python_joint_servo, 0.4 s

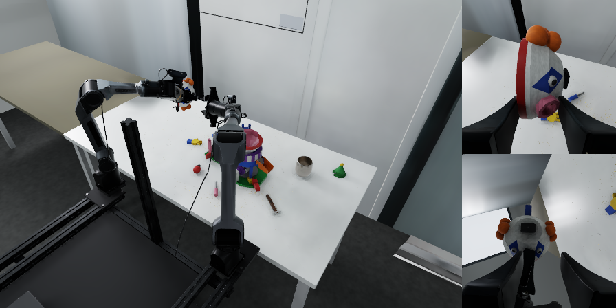R joints 34 117 -95 84 38 9, 405 131 274, 28 91 -31, -32 -22 -92, 44. L joints -33 85 -70 56 60 -77, 385 239 287, 70 41 -59, 44 -89 -9, 46. Camera -458 -636 948, 63 45 -63, 59 -81 1
right.servo_j([0.595, 2.045, -1.665, 1.459, 0.668, 0.163])
right.gripper.move(0.044)
left.servo_j([-0.571, 1.476, -1.213, 0.977, 1.046, -1.343])
left.gripper.move(0.046)

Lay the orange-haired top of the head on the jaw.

right.servo_j([0.605, 2.169, -1.811, 1.629, 0.675, 0.098])
right.gripper.move(0.045)
left.servo_j([-0.572, 1.476, -1.216, 0.977, 1.047, -1.344])
left.gripper.move(0.033)
